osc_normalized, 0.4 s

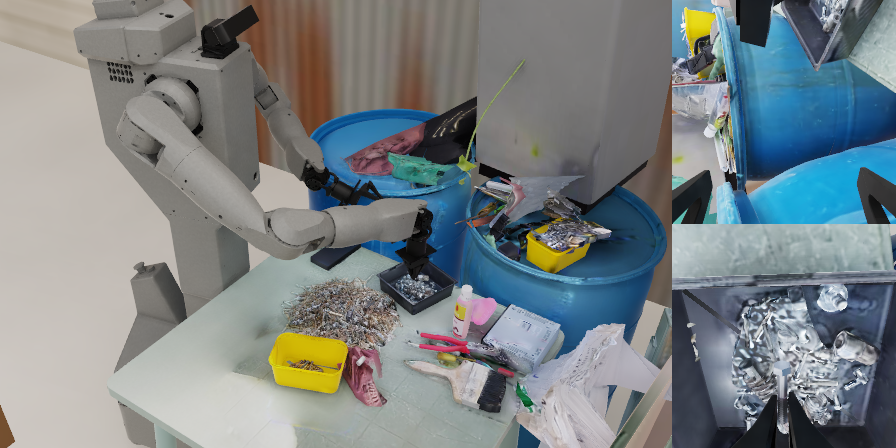R 613 110 61, 0 0 -100, 57 82 0, 7. L 444 252 163, 93 0 -37, -37 1 -93, 89. Camera 949 -1442 1317, -29 77 -56, 94 35 0

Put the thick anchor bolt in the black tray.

[0.003, 0.001, -0.011, -0.007, -0.009, 0.000, 0.54, 0.000, 0.000, 0.000, 0.000, 0.000, 0.000, -0.97]
